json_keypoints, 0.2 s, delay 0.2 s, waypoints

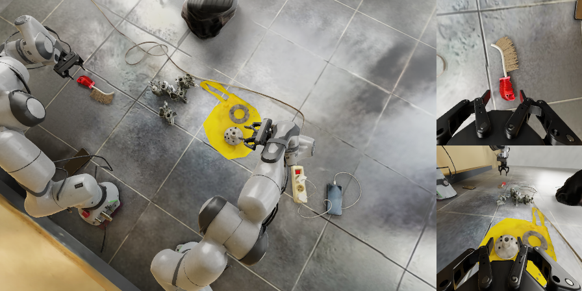R 646 -170 150, -9 81 -58, 99 14 4, 61. L 461 779 115, -7 -11 -99, -99 15 5, 75. Camera 318 -238 1240, 18 13 -97, 54 -84 -1
{"right": {"points": [656.7, -267.2, 219.2, 605.3, -175.3, 148.6, 685.9, -164.0, 151.7]}, "left": {"points": [468.9, 791.9, 233.7, 413.7, 785.7, 117.1, 508.0, 771.7, 112.3]}}

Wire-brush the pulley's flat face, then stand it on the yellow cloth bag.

{"right": {"points": [654.8, -266.8, 223.0, 603.1, -175.7, 151.4, 684.6, -164.6, 154.0]}, "left": {"points": [467.1, 789.7, 237.5, 413.4, 783.9, 120.1, 508.4, 769.4, 116.7]}}
